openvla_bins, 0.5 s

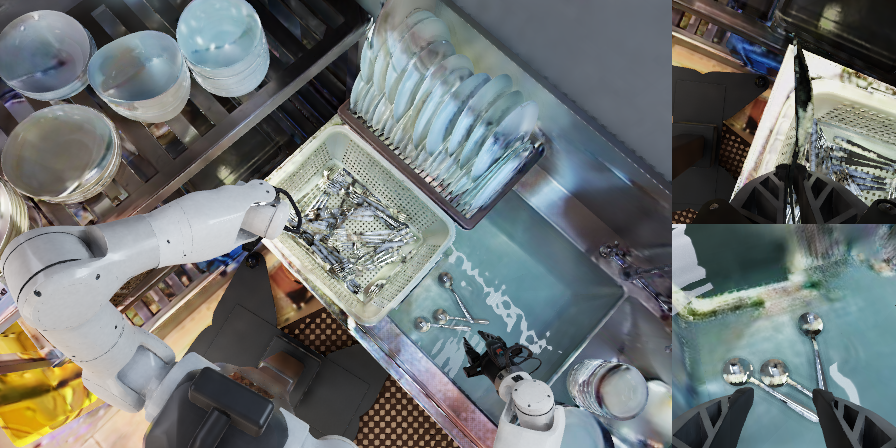R 353 297 1150, -24 -36 90, 92 -39 9, 41. L -163 -1 1028, -10 6 99, 41 -91 10, 2. Camera 1367, 0 -21 -98

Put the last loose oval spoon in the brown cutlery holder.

128 128 128 128 128 128 124 57 159 149 121 91 185 0
